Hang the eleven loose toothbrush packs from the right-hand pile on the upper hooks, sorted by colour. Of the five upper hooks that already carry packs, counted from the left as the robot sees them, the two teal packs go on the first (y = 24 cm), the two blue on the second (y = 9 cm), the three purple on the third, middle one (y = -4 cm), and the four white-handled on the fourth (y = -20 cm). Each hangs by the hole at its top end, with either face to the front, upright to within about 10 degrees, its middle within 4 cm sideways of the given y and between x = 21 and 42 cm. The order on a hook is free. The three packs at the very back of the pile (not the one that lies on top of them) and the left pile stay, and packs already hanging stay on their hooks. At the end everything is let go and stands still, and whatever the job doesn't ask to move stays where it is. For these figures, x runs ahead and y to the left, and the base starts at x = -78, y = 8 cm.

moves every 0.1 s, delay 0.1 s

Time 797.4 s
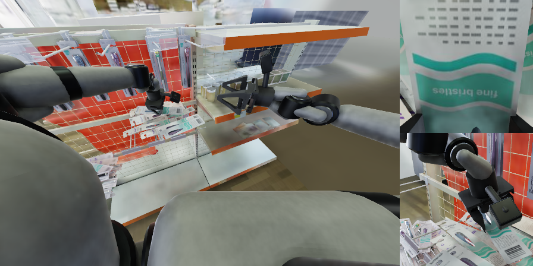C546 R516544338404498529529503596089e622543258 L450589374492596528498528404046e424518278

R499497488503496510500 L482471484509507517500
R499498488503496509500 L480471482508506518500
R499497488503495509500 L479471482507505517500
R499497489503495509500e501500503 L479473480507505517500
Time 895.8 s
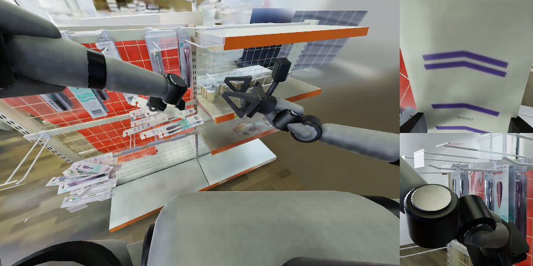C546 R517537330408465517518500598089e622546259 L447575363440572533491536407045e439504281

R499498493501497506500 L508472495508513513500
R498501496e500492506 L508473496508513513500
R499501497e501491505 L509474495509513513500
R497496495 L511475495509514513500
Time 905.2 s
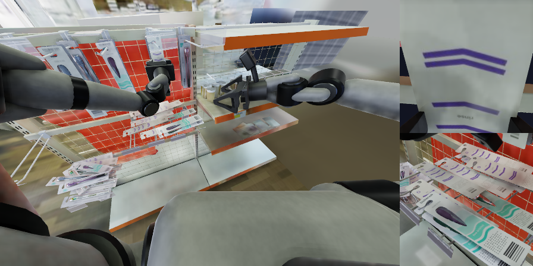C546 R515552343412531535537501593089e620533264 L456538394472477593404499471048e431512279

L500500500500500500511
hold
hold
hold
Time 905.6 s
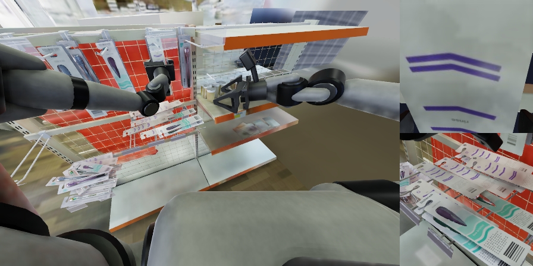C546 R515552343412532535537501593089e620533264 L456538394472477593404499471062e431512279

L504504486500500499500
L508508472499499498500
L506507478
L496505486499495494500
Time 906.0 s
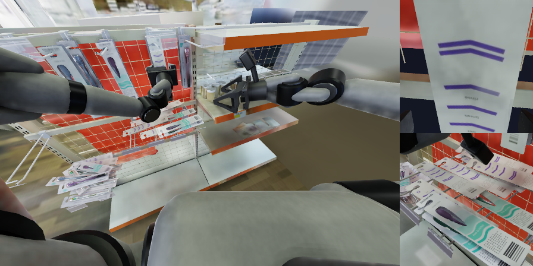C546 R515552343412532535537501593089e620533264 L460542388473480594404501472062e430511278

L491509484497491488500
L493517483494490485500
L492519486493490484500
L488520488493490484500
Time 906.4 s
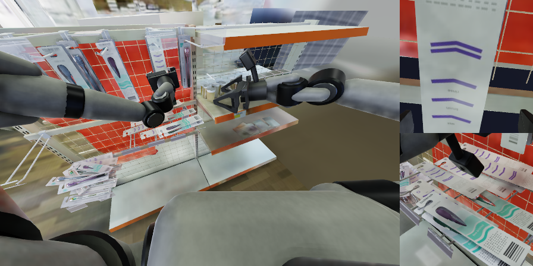C546 R515552343412532535537501593089e620533264 L458546382461490591408514462062e429511276

L489518488494490485500
L489519489493489485500
L490520489493490484500
L490519488493490484500
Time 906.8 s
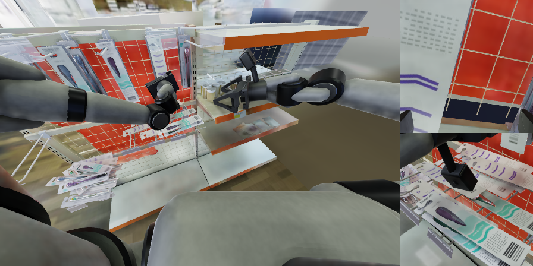C546 R515552344412532535537501593089e620533264 L455554378449509585419529449062e428513277

L489520488493489485500
L489520488493490485500
L490521488493490484500
L489520488493490485500
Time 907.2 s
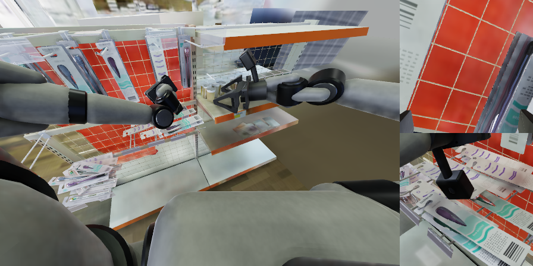C546 R515552344412532535538501593089e620533264 L451561374442529576435540436062e427515276

L490520488493490485500
L491521487493489484500
L490521487493489485500
L490522488492490485500e496502497
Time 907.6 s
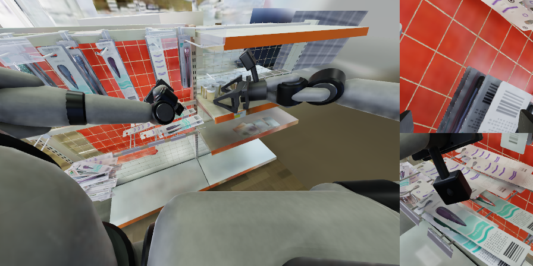C546 R515552344412532535538501593089e620533264 L448569369442549565454546424062e425517276

L490521488492490485500e496502496
L491517490494491485500
L492517490495491485500
L490522487493490485500
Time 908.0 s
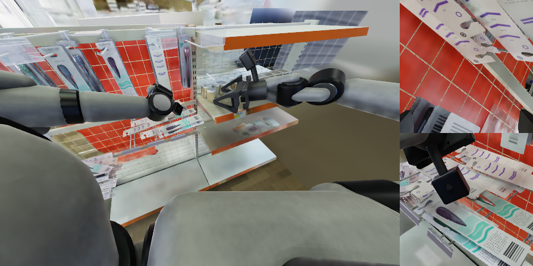C546 R515552344412532535538501593089e620533264 L445577365447568551476545414062e423519275

L491522488492490485500
L491520489493491485500
L491521488493491485500
L490522487493490485500
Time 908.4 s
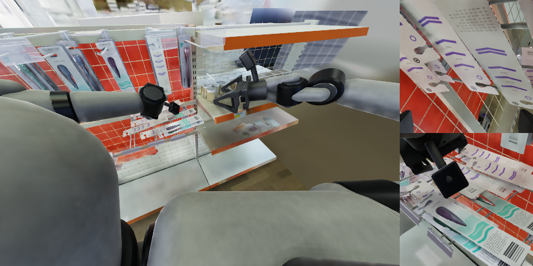C546 R515552344412532535538501593089e620533264 L442585361458583537497540408062e419523273

L491521488493491485500
L492521488493491485500
L491522488493491485500
L492522489492492485500
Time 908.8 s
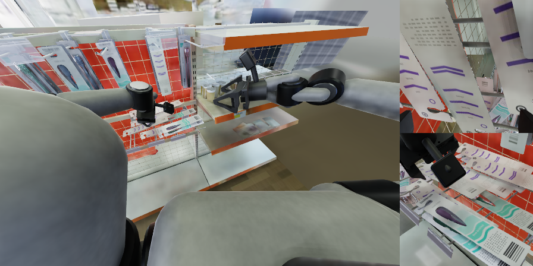C546 R515552343412532535538501593089e620533264 L439592357474594524519529406062e416526270

L491522489492492486500
L489521491493491486500
L489521493493491485500
L488516505495493490500
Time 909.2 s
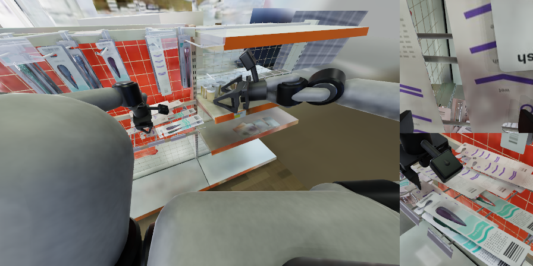C546 R515552343412532535538501593089e620533264 L437600353494599512535514407062e414529269

L487510514497497496500
L493506516499499497500
L499505509
L498505507
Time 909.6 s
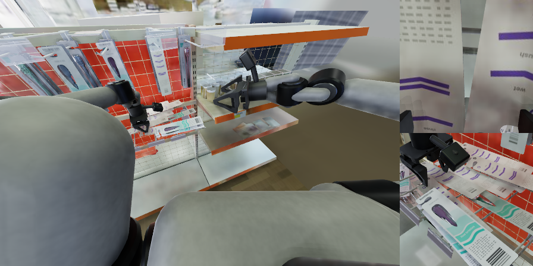C546 R515552343412532535538501593089e620533264 L432603358500600510541509409062e414532270

L497504507
L497503508
L498503507
L498503507
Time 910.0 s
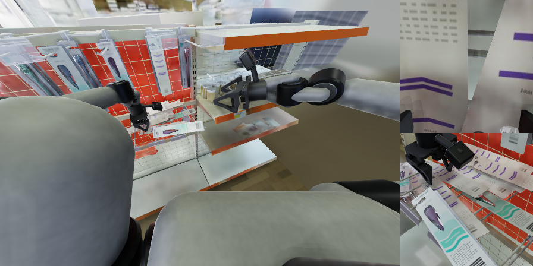C546 R515552343412532535538501593089e620533264 L431604360501600509542508409062e415534272

L498502507
L497501507
L499501504
L500501502
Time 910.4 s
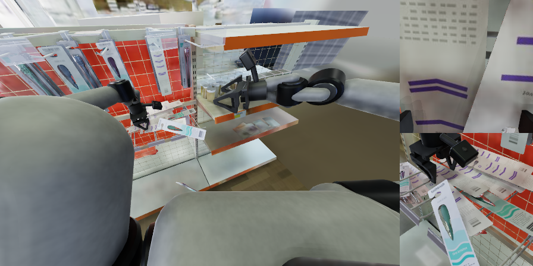C546 R515552343412532535538501593089e620533264 L430604363501600509542508409062e416535274

hold
hold
hold
hold
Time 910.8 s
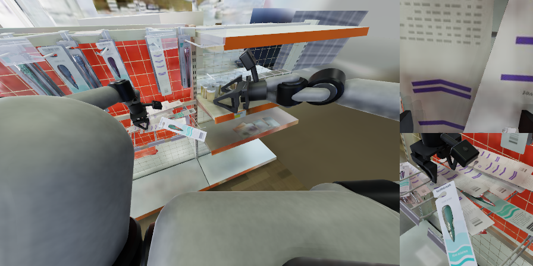C546 R515552343412532535538501593089e620533264 L430604363501600509542508409062e416535274

hold
L499502504499501500500
L497504507
L497504508500502500500
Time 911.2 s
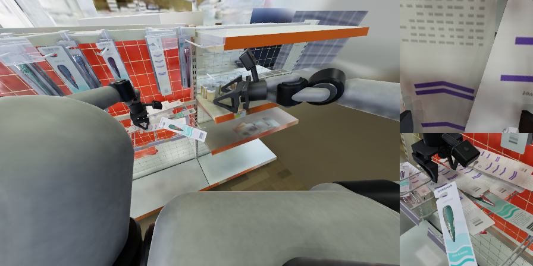C546 R515552343412532535538501593089e620533264 L430605364501600509541508409062e416536275

L498504506
L499504503
L499505501
L500506500
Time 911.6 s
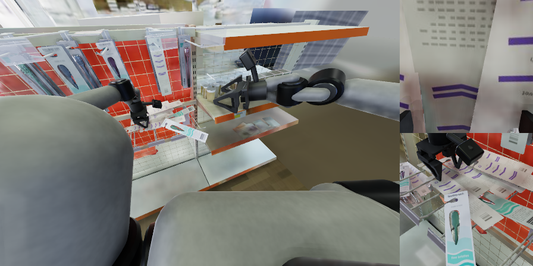C546 R515552343412532535538501593089e620533264 L429605367501600509539508408062e417537277

L500508499
L500509498
L500511498
L500510498
L500510498
L500510497
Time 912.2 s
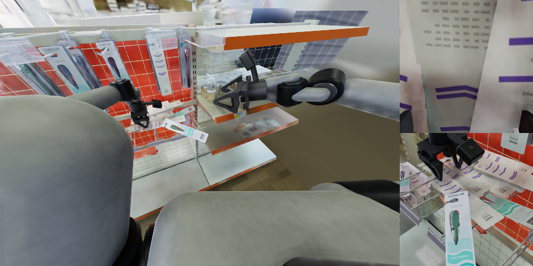C546 R515552343412532535537501593089e620533264 L429605367501600509539508408062e417537277

L500510497
L500510497
L500510497
L500510497
L500510497
L500510497
L500510496
L500510496
L500510496
L500510496
L500500498
L500490499
L500491500
L499495500
L498499500
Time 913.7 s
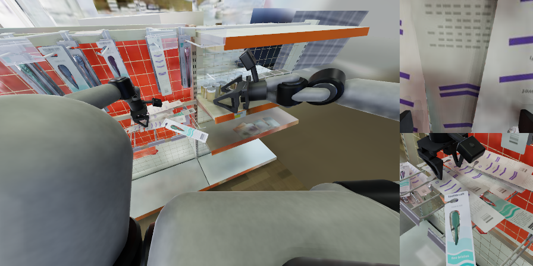C546 R515552343412532535538501593089e620533264 L429603367502600508539507408062e417537277

hold
hold
hold
hold
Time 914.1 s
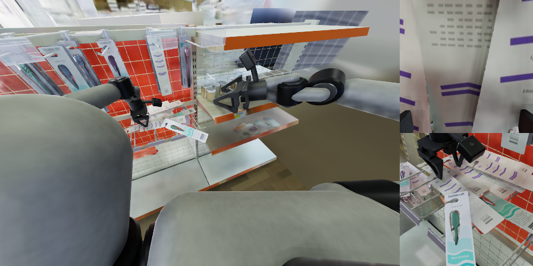C546 R515552343412532535538501593089e620533264 L429603367502600508539507408062e417537277

L500499498497500500500
L500499498495500498500
L502498498495500497500
L504498497495500497500
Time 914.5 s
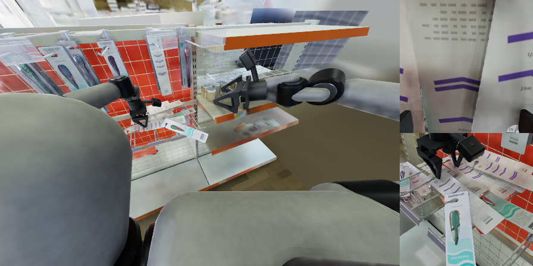C546 R515552344412532535538501593089e620533264 L429603366503600503540502408062e418536278

L505498494496500498500
L506498493
L506499490
L505499489e498489493
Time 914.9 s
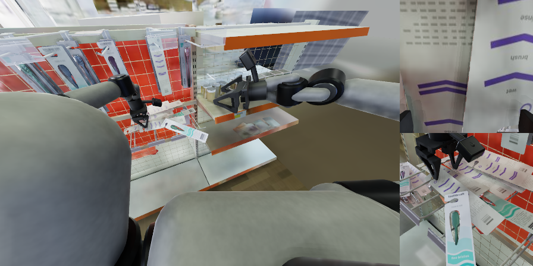C546 R515552344412532535538501593089e620533264 L431603364505600498539497408062e418535278

L502497490503500501500e496487490
L501492494507499503500
L501487496508499503500
L501486495507500503500
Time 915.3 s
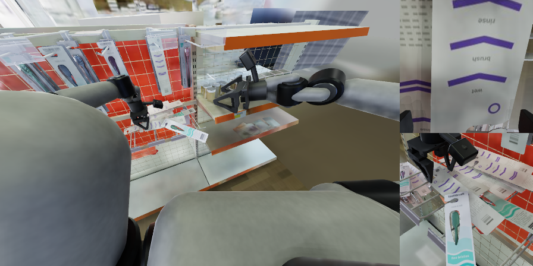C546 R515552344412532535538501593089e620533264 L433601360503600503539502408062e416531274

L502484489504500502500
L505482485
L502488491
L500496498
